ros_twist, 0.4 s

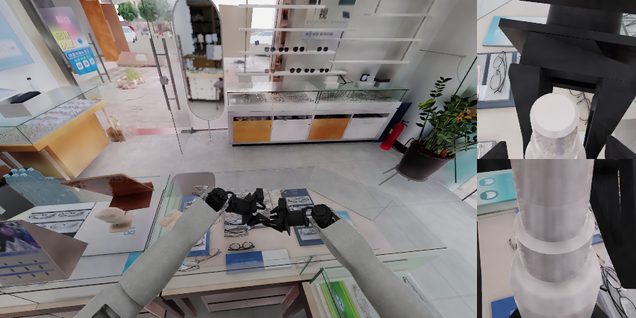R 524 -57 86, 18 90 -40, 98 -19 0, 29. L 523 -52 127, 2 -88 -47, -100 -2 0, 54. Base. Camera 153 60 713, 77 -1 -64, 0 -100 1

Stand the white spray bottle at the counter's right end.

right_twist: {linear: {x: 0.000, y: 0.000, z: 0.000}, angular: {x: 0.00, y: 0.00, z: 0.00}}
right_gripper: {position: 0.023}
left_twist: {linear: {x: -0.002, y: 0.009, z: 0.012}, angular: {x: -0.02, y: 0.00, z: -0.02}}
left_gripper: {position: 0.056}
cmd_vel: {linear: {x: 0.000, y: 0.000}, angular: {z: 0.000}}
